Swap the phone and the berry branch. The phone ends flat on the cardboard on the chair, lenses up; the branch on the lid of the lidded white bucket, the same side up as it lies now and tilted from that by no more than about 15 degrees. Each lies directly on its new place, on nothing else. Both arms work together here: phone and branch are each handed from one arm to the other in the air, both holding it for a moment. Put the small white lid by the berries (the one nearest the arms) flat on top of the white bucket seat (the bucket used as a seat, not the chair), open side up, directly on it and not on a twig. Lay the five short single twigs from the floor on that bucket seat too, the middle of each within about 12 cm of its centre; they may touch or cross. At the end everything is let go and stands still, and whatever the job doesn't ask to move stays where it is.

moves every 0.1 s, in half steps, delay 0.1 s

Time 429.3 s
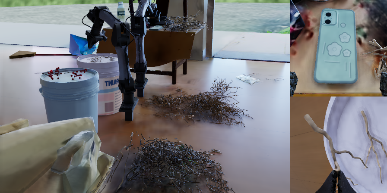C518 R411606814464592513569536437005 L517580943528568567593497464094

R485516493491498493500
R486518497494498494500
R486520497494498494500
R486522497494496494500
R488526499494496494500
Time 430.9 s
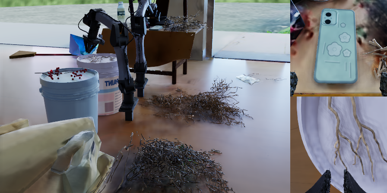C518 R409612810470595506572527436018 L517580943528568567593497464094

R491502509
R492496507
R494494504
R496494504
R498494502
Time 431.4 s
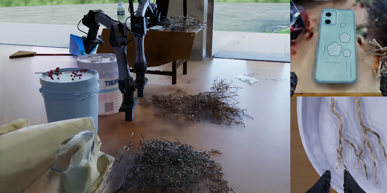C518 R408613811470595506572527436018 L517580943528568567593497464094

R498494500
R498496500
hold
hold
hold
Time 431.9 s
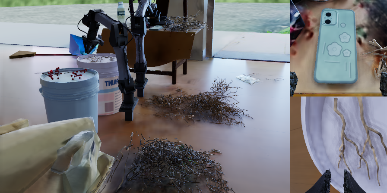C518 R408612811469595507572528436018 L517580943528568567593497464094

R498484502502500504500
R494468504507500508500
R485444509515502519500
R479432510522506526500
R473428512527506534516
R469414512533508544516
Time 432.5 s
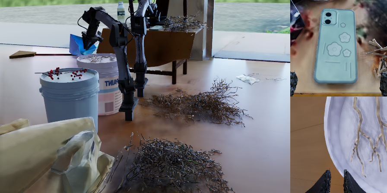C518 R404605814460591515568540438025 L517580943528568567593497464094

R473404508536508549524
R474406506536508551515
R473408508536506551523
R473408508534504554516
R478396502536502555524
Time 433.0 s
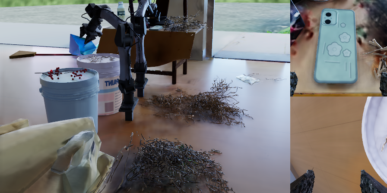C518 R402591815441572536551568447063 L517580943528568567593497464094

R484384495537500557516
R501404488521496533524
R515432487503492508516
R525476484485488485508
R535526481471488466500
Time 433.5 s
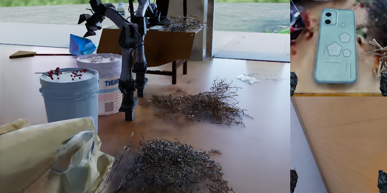C518 R402574814430558543539581456094 L517580943528568567593497464094

R535574479469490458500
R530586478473490462500
R529578480480492469500
R521552486488494481500
R517548493488496481500
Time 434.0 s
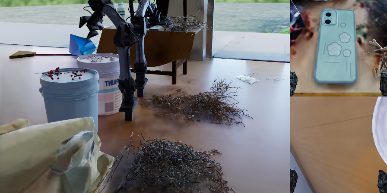C518 R404583812440573533553567449094 L517580943528568567593497464094

R516544495490496481500
R516542497490496481500
R514538499490498481500
R516534499492498481500
R516528499493498483500
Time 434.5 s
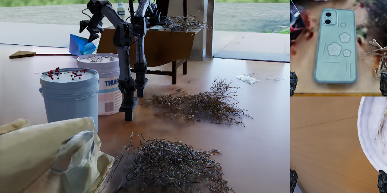C518 R405589812446580527559559445094 L517580943528568567593497464094

R518526497493498483500
R516520497495498486500
R514514497497498488500
R512510497497498492500
R510508497500498494500
